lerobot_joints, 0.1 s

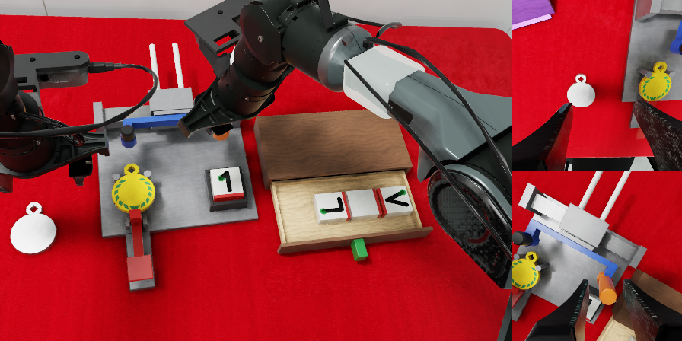R joints 30 118 -92 1 53 -7, 402 -76 100, 23 16 -96, 55 -83 0, 42. L joints -25 102 -70 -4 58 -27, 320 145 102, 7 0 -100, 7 -100 0, 74. Camera 4 4 690, 46 -17 -87, -11 -99 13
{"right_j1.pos": 30.2, "right_j2.pos": 118.4, "right_j3.pos": -91.9, "right_j4.pos": 1.1, "right_j5.pos": 53.0, "right_j6.pos": -6.8, "right_grip.pos": 42, "left_j1.pos": -25.0, "left_j2.pos": 102.4, "left_j3.pos": -70.0, "left_j4.pos": -3.9, "left_j5.pos": 58.2, "left_j6.pos": -27.3, "left_grip.pos": 74}

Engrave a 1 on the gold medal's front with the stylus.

{"right_j1.pos": 30.2, "right_j2.pos": 118.4, "right_j3.pos": -91.9, "right_j4.pos": 1.1, "right_j5.pos": 53.0, "right_j6.pos": -6.8, "right_grip.pos": 38, "left_j1.pos": -25.0, "left_j2.pos": 102.4, "left_j3.pos": -70.0, "left_j4.pos": -3.9, "left_j5.pos": 58.2, "left_j6.pos": -27.3, "left_grip.pos": 74}
